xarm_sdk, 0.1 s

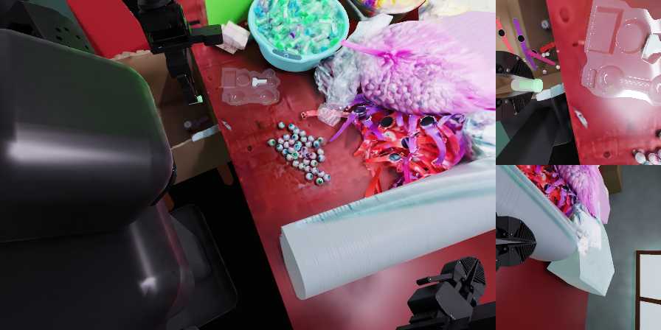R 498 -316 237, 90 22 -38, 23 -97 0, 0. L 227 341 50, 1 -29 -96, -29 -92 27, 17. Camera 153 -173 751, 16 33 -93, 90 -44 0
right.set_servo_cartesian([497.5, -316.3, 236.9, -179.4, -67.6, 12.8])
right.set_gripper_position(0)
left.set_servo_cartesian([227.0, 340.9, 49.6, 164.3, -5.3, -16.0])
left.set_gripper_position(154)

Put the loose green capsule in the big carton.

right.set_servo_cartesian([497.7, -316.2, 236.8, -179.4, -67.7, 12.8])
right.set_gripper_position(5)
left.set_servo_cartesian([177.4, 363.7, -3.3, 165.3, -3.7, -16.6])
left.set_gripper_position(0)
